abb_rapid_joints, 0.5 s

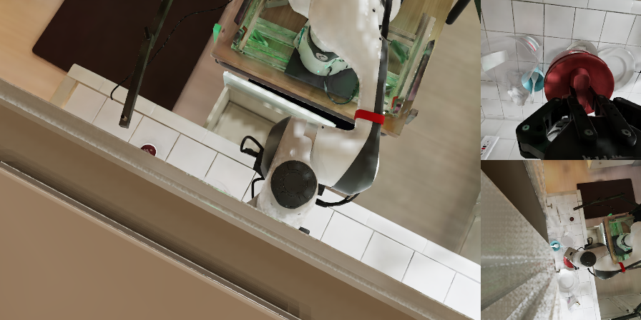R joints 14 -5 -9 -109 -2 113 4, 572 52 305, 13 0 -99, -3 100 0, 24. Camera 707 41 1516, -20 -9 -98, -39 92 0
MoveAbsJ [14.3,-4.8,-8.5,-109.3,-1.8,112.6,4.4], vmax, fine, tool0;
g_MoveTo 23.6;

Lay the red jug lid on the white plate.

MoveAbsJ [17.3,2.4,-5.3,-108.9,-2.2,120.2,13.4], vmax, fine, tool0;
g_MoveTo 0.0;
